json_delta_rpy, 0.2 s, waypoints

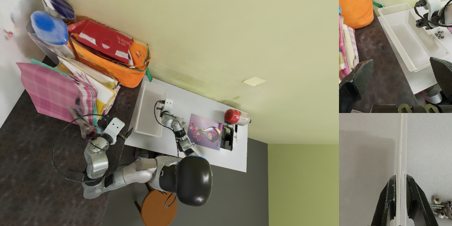R 354 80 85, 63 5 -77, 10 -100 1, 10. L 160 280 245, 73 -32 -60, -37 -93 4, 82. Camera 84 237 864, 29 -24 -93, 22 -92 31

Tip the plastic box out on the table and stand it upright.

{"right": {"position": {"x": -0.1, "y": 0.2, "z": 0.0}, "rotation": {"roll": 0.1, "pitch": 0.0, "yaw": 0.1}, "grip": 0.00}}
